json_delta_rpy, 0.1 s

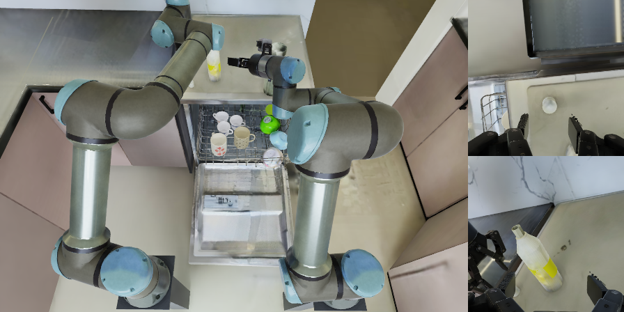R 758 16 -459, 69 54 -48, 37 -84 -40, 84. L 788 214 -538, 1 -2 -100, 99 -12 2, 50. Camera -123 40 305, 51 -1 -86, 0 -100 2

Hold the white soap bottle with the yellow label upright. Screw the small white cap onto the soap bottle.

{"right": {"position": {"x": -0.4, "y": 6.5, "z": -7.6}, "rotation": {"roll": -2.7, "pitch": -6.3, "yaw": 2.4}, "grip": 0.97}, "left": {"position": {"x": -1.6, "y": 0.2, "z": -0.8}, "rotation": {"roll": -0.2, "pitch": -0.3, "yaw": -0.2}}}
